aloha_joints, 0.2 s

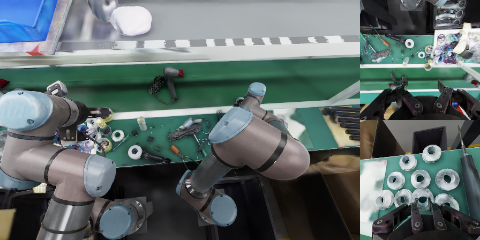R joints 50 -71 115 -134 -105 -40, 440 -498 44, -17 -20 -97, -2 98 -20, 32. L joints 72 -125 112 -101 -81 -15, 375 271 408, 44 3 -90, 0 100 3, 87. Camera 73 -3 968, 41 -8 -91, -9 -99 5
[1.250, -2.186, 1.963, -1.770, -1.407, -0.267, 0.99, 0.865, -1.232, 2.002, -2.332, -1.834, -0.692, 0.36]

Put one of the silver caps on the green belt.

[1.250, -2.186, 1.963, -1.770, -1.407, -0.267, 1.00, 0.866, -1.257, 1.984, -2.286, -1.832, -0.687, 0.00]
